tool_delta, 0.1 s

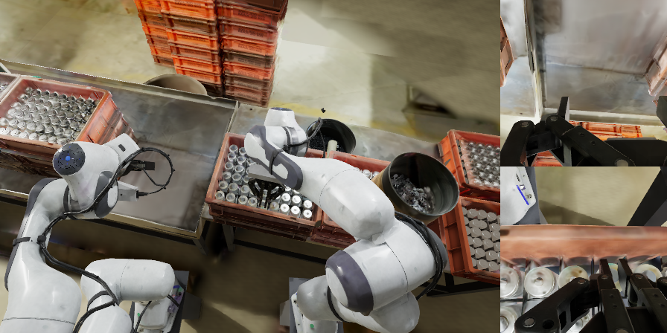R 60 910 361, -12 82 -55, -98 1 22, 14. L -365 804 452, 4 89 46, -100 1 7, 88. Camera 1192, 1 87 49, 100 -1 0

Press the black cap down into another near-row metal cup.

R499499499500499500513
